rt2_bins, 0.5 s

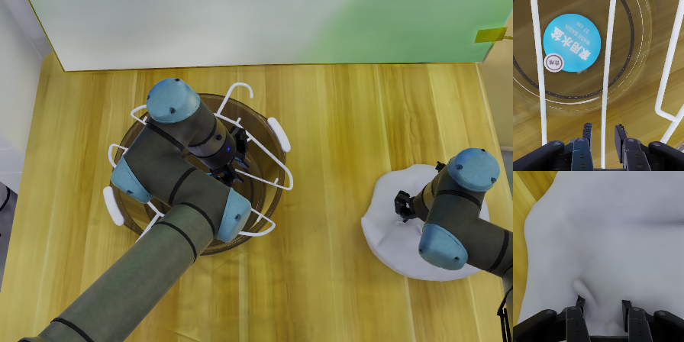R 554 -378 76, -1 0 -100, -51 -86 0, 38. L 623 12 162, 4 -34 -94, 92 -35 16, 28. Camera 235 -34 1101, 38 1 -92, 6 -100 1

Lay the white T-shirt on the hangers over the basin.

0 128 129 178 128 128 128 255 125 146 183 128 128 128 175
